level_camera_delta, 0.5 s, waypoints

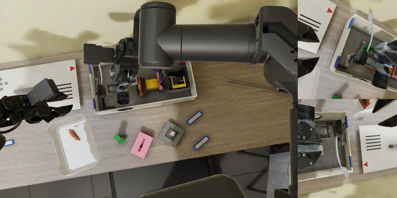R -110 816 226, -36 93 -1, -4 0 100, 18. L -272 836 129, 37 90 24, 50 3 -86, 32. Camera 990, 0 99 17, 100 0 0

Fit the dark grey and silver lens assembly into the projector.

R496508500500500500482 L500500500500500500501
